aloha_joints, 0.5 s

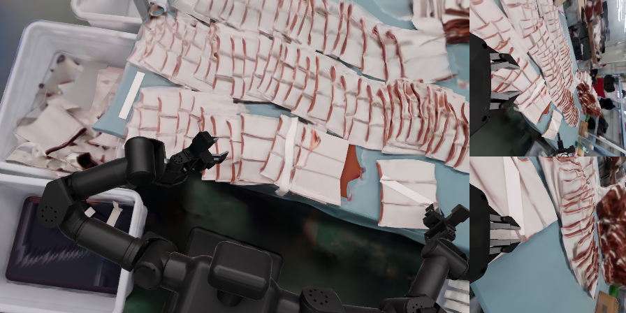R joints -37 -72 46 -54 -82 28 7, 489 -698 64, 66 -18 -73, -30 -95 -4, 21. L joints 56 98 82 -136 127 49 30, 398 169 358, 62 -45 -65, -59 -81 1, 49. Camera 151 39 1454, 21 6 -98, 31 -95 0
[0.974, 1.708, 1.427, -2.376, 2.221, 0.850, 0.527, 0.46, -0.651, -1.255, 0.808, -0.949, -1.425, 0.492, 0.124, 0.20]

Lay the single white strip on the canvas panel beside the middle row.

[0.974, 1.708, 1.427, -2.376, 2.221, 0.850, 0.527, 0.47, -0.416, -1.686, 0.824, -1.438, -1.836, 0.351, -0.039, 0.47]
